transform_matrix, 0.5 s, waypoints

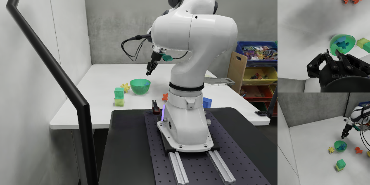R 724 52 129, 1 39 -92, -85 49 19, 35. Camera -608 197 555, 92 -5 -40, -5 -100 0
matrix: -0.529 -0.849 0.012 0.724 -0.780 0.492 0.386 0.052 -0.333 0.195 -0.922 0.129; gripper: 0.035

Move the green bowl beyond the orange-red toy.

matrix: -0.536 -0.844 0.011 0.727 -0.777 0.498 0.386 0.083 -0.331 0.198 -0.923 0.060; gripper: 0.036
